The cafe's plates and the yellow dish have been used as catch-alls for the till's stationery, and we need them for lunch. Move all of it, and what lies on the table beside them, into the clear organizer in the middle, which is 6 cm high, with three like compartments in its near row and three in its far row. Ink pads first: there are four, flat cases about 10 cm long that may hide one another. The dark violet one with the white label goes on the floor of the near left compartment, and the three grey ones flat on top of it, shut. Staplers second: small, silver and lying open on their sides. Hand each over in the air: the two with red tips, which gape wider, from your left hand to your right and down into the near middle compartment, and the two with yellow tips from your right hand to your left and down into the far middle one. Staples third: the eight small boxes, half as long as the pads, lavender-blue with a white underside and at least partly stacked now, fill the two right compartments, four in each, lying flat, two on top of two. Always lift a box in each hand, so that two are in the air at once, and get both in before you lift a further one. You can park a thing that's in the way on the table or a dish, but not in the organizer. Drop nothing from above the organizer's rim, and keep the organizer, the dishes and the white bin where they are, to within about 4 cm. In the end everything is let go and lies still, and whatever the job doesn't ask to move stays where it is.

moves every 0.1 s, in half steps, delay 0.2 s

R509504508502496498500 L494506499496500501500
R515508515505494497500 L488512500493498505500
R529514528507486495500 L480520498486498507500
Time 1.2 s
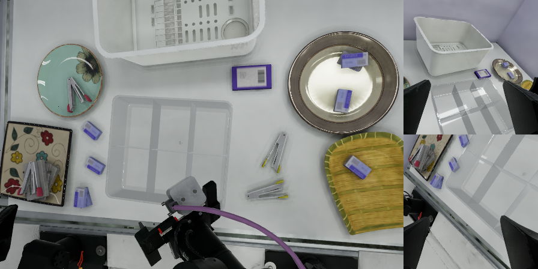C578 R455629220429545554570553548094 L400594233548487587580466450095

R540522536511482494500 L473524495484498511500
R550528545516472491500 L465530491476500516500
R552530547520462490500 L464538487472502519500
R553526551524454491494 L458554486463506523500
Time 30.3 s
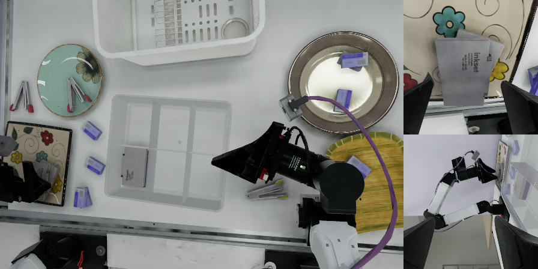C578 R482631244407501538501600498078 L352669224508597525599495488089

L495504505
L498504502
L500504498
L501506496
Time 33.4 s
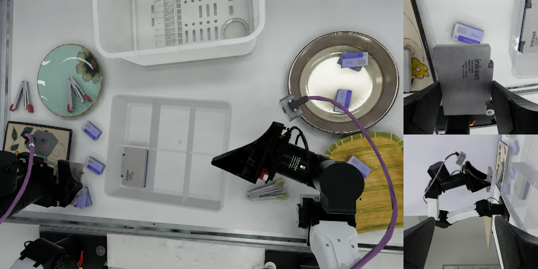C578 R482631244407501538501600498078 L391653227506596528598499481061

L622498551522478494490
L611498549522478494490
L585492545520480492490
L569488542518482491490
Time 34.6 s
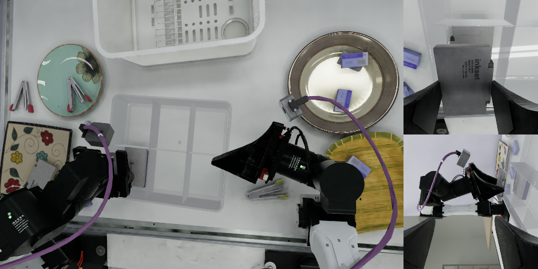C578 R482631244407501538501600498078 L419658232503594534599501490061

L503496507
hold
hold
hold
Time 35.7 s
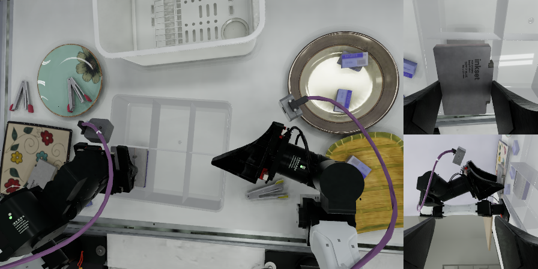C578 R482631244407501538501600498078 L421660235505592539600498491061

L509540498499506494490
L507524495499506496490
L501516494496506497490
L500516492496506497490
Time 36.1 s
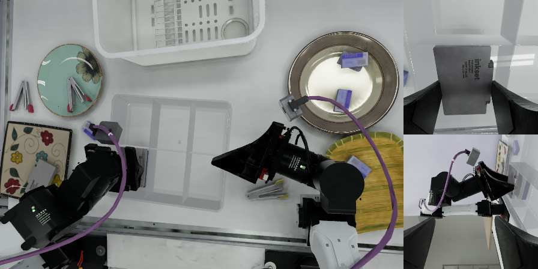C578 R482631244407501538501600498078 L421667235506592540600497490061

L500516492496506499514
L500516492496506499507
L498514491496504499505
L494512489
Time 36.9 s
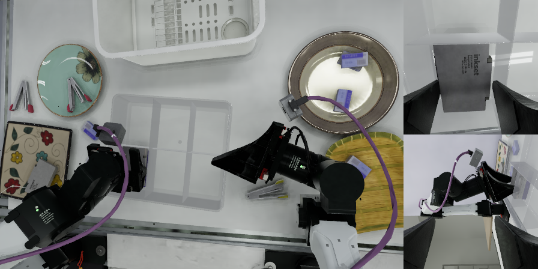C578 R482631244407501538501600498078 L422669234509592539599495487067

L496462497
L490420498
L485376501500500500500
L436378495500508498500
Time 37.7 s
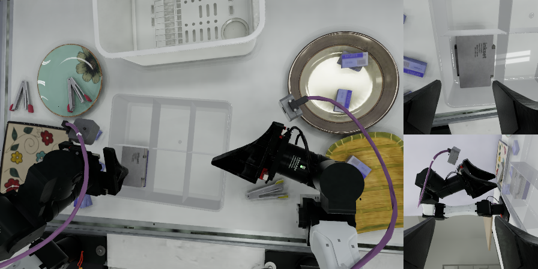C578 R482631244407501538501600498078 L413652236512591540599493486067

L372520456484534507500
L387522461487536504505
L395520465490534500500
L402522468492536498500
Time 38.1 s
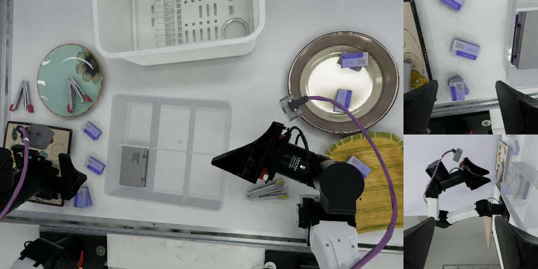C578 R482631244407501538501600498078 L386653231510594534598496481076

L406526471492534498500
L412530472494534499505
L417534475493534496505
L431536478493532496505
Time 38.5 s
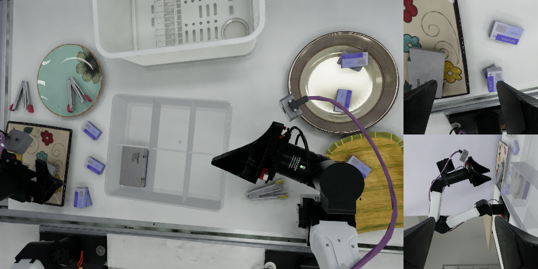C578 R482631244407501538501600498078 L368657228511595530596497473079

L443532480495530495500
L462524486497526495500
L469518490499520494500
L487510495501516494500
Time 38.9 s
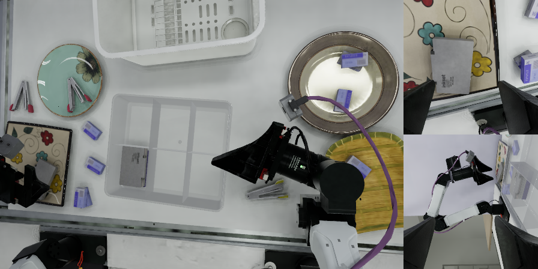C578 R482631244407501538501600498078 L356662225514596524593496464083

L496504499501510494500
L504500501503506495500
L508498502503504495500
L506498501
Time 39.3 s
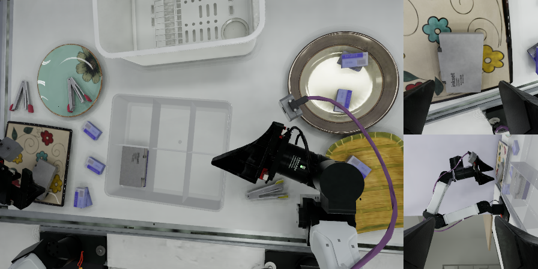C578 R482631244407501538501600498078 L354664225516596522591495458083

L506498499
L506498499
L505500497
L505500497
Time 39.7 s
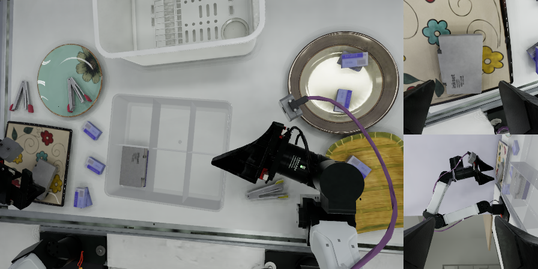C578 R482631244407501538501600498078 L354664225517596524590494457083

L503500496
L503500496
L501500496
L501500496
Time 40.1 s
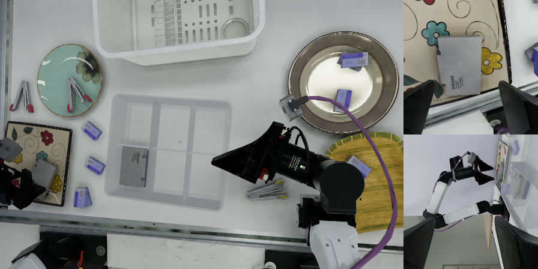C578 R482631244407501538501600498078 L354664225518595524590494457083

L501500496
L501500496
L501500496
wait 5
L498512502500498502500
L493526503499496504500
L489544506499496506500
L483556513502494509500
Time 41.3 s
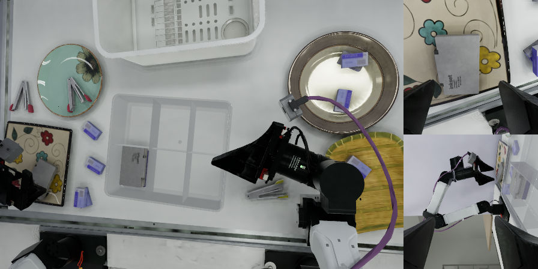C578 R482631244407501538501600498078 L355665224519596522590492457083

L478552518502494511500
L477544522504494511500
L480530520502496509500
L485522513501496506500
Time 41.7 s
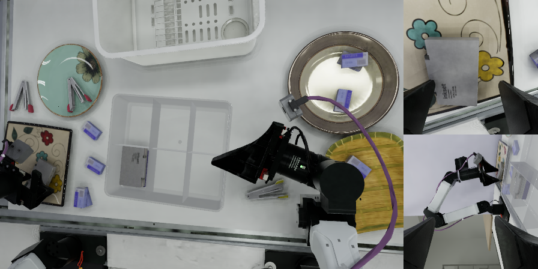C578 R482631244407501538501600498078 L354671224517596523591494458083

L484506517503496507500
L487502516505498507500
L487502512503498507500
L490502510503498507500
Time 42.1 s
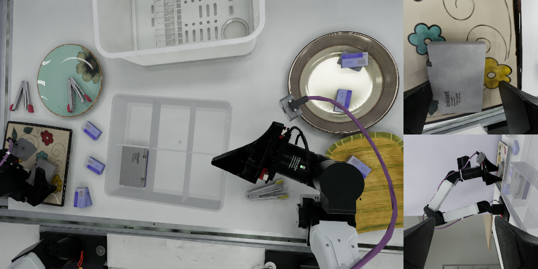C578 R482631244407501538501600498078 L354674224517596522591493459083

L490502508501498504464
L495502505502498502464
L497502504500500502474
L500502502500500500488
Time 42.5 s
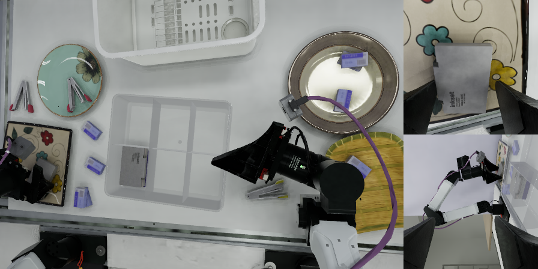C578 R482631244407501538501600498078 L353674225514596523592496460067

L500502502500500500488
L500502502500500500488
L500482500
L500464500
L504422501
L509380504
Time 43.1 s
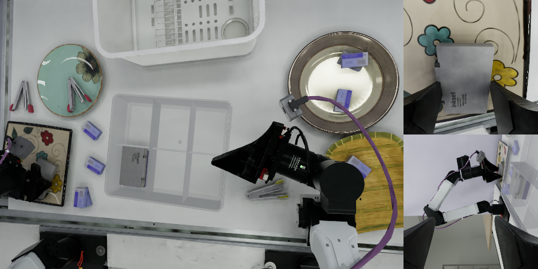C578 R482631244407501538501600498078 L352674225514596523592496460060

L547372509504494501490
L589386503504490499490
L622424490499486496490
L624448484495478493490
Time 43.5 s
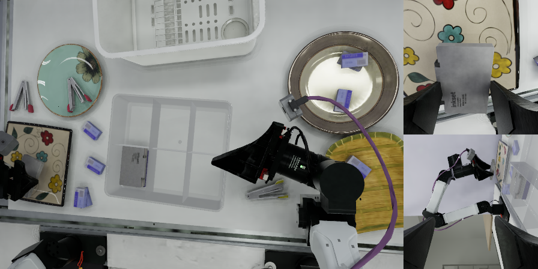C578 R482631244407501538501600498078 L356659230511595528592501460060

L612460492499472496490
L604462502502468498490
L604464509506466499490
L605466517511464498490
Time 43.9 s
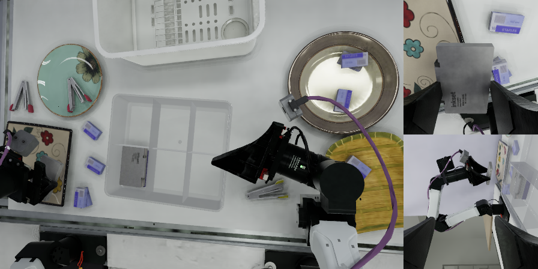C578 R482631244407501538501600498078 L376655228513596524592497462060

L611474524513464498490
L618480532515462499490
L625490537515462497490
L630494542519462498490
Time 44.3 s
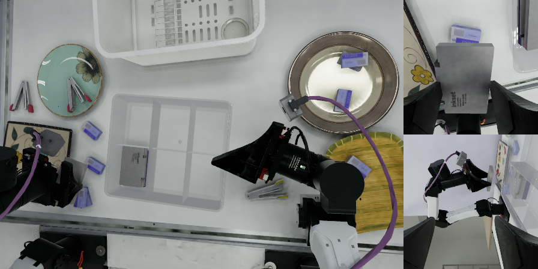C578 R482631244407501538501600498078 L394654228510596525595499469060

L618494544519462496490
L607494544520466494490
L582490541520470494490
L562486535518476493490
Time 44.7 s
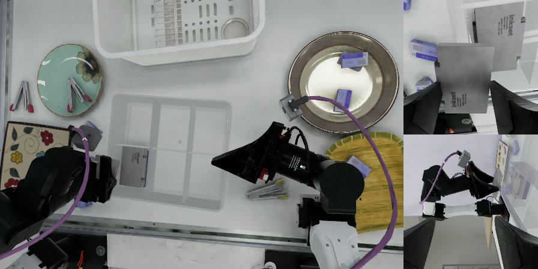C578 R482631244407501538501600498078 L413658230505596528598501479060

L537480530516482493490
L524476525513488495490
L512474523513492495490
L510474520511496496490
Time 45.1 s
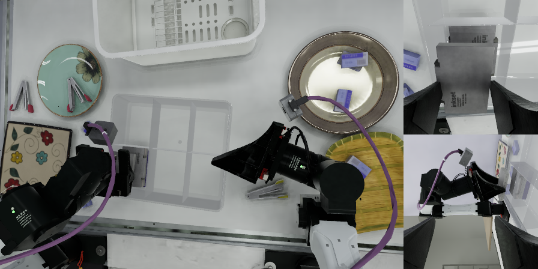C578 R482631244407501538501600498078 L419659232503595531599501488060

L509474518511498496490
L509474516511498498490
L507478516509500498490
L504482509506500499490
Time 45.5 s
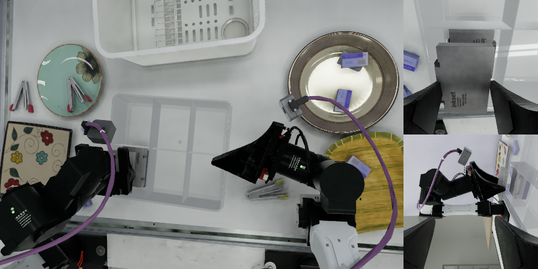C578 R482631244407501538501600498078 L420658233503594533600500490060

L499492504
L498496500
L498498498
L498498498
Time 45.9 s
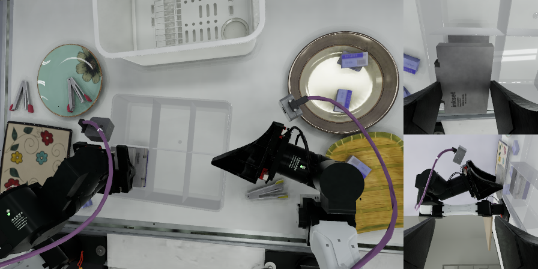C578 R482631244407501538501600498078 L421657235503593536600500490060

L498498498
hold
hold
hold
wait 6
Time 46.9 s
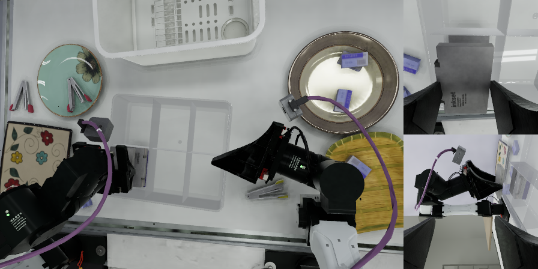C578 R482631244407501538501600498078 L421656235504593536600500490060

L500512498
L500524498
L503542496
L503560496500500502490
L503564496
L504558499
L503544505
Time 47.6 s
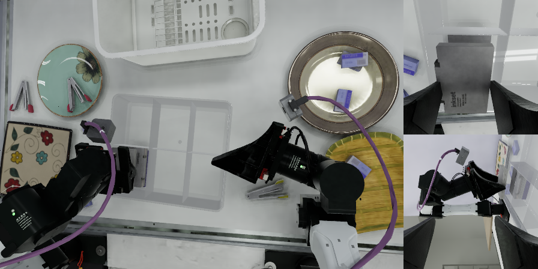C578 R482631244407501538501600498078 L420659234503593536599500490060

L501538504
L500532502
L498530500
L496532497497498505514
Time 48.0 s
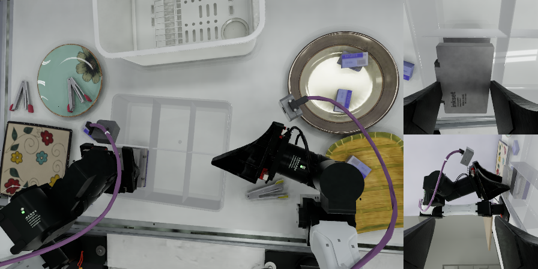C578 R482631244407501538501600498078 L421662234505593537599499489060

L495532497497500505507
L495528497497500505505
L496518497
L500506500
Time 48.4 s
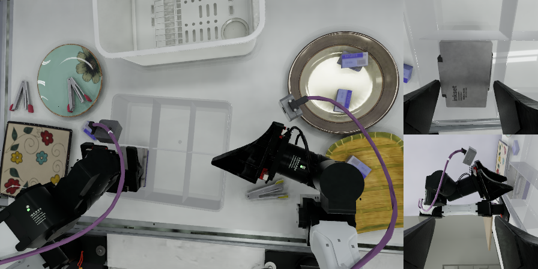C578 R482631244407501538501600498078 L421665234503593536599501489067

hold
hold
L498482500
L498464498
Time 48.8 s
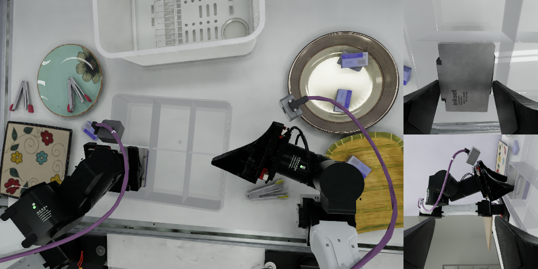C578 R482631244407501538501600498078 L421666234503593536599501489067

L488430510498496502500
L479396522498492500500
L444400564500482498500
L404426591498474500500
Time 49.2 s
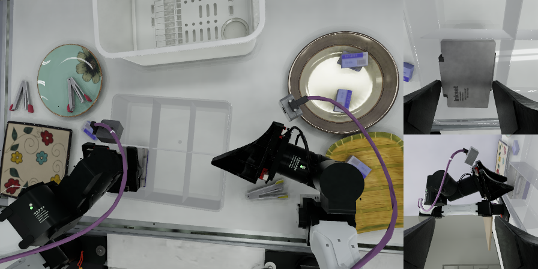C578 R482631244407501538501600498078 L421662235502593536599502490067

L369464606496468501507
L368486610494470501507
L382508613492476498509
L393516619495478497505
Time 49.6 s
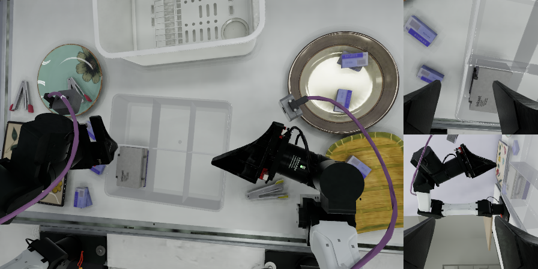C578 R482631244407501538501600498078 L404652252494592538599501511073

L405522620499478494506
L413522619505480493500
L430520604507484493500
L441516592509486494500
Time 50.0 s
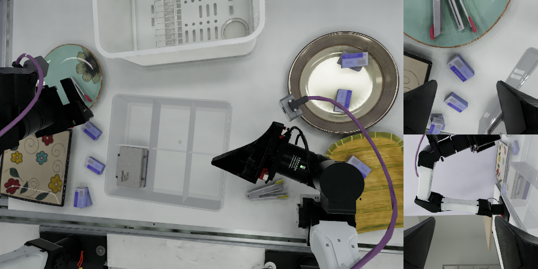C578 R482631244407501538501600498078 L386659269487594531596504528079

L459506573509492494500
L469500561509494494500
L483490544507498493500
L492484531507500493500
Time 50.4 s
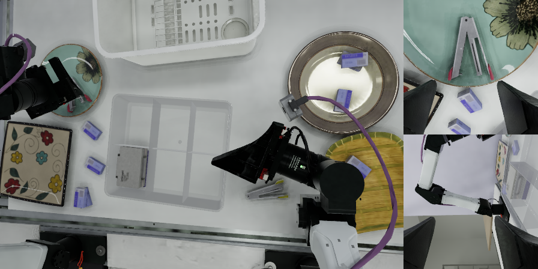C578 R482631244407501538501600498078 L378665278485594530593504536079

L498482522505502493500
L498482518505504493500
L498480518505504493500
L498482518505502495500
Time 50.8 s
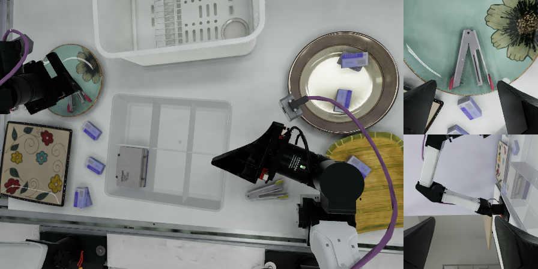C578 R482631244407501538501600498079 L377665280485594531593503537079

L497484516505502497500
L498492508
hold
L501502496
